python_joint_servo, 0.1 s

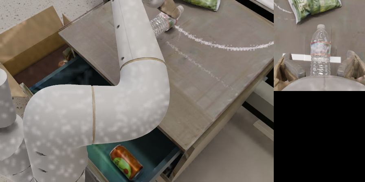R joints 6 15 49 71 -38 78 50, 620 39 107, 57 2 -82, 5 -100 0, 110. Camera 105 -381 670, 35 37 -86, 73 -69 0
arm.servo_j([0.106, 0.257, 0.854, 1.232, -0.660, 1.356, 0.872])
arm.gripper.move(0.110)

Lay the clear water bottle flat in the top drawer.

arm.servo_j([0.105, 0.260, 0.852, 1.231, -0.660, 1.352, 0.872])
arm.gripper.move(0.111)
